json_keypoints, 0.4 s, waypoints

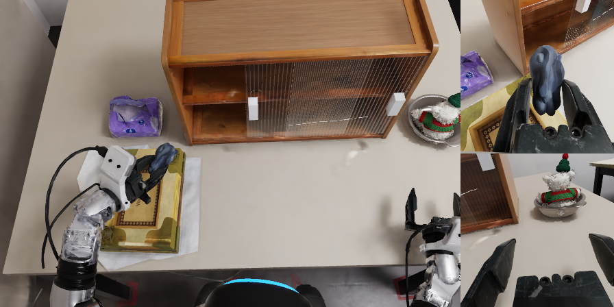R 331 -337 61, 100 -4 -5, -4 -100 -2, 81. L 316 226 157, 80 -47 -37, -51 -86 1, 31. Camera 2 5 860, 44 10 -89, 11 -99 -6
{"right": {"points": [210.9, -331.8, 66.9, 332.7, -286.2, 61.9, 328.6, -386.9, 60.2]}, "left": {"points": [220.4, 282.7, 201.8, 302.9, 203.7, 157.2, 329.1, 247.9, 156.8]}}

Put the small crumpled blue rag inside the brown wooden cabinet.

{"right": {"points": [211.0, -331.7, 66.9, 332.8, -285.9, 62.0, 328.8, -387.0, 60.2]}, "left": {"points": [232.6, 229.6, 204.8, 337.2, 182.1, 168.6, 343.8, 201.0, 168.5]}}
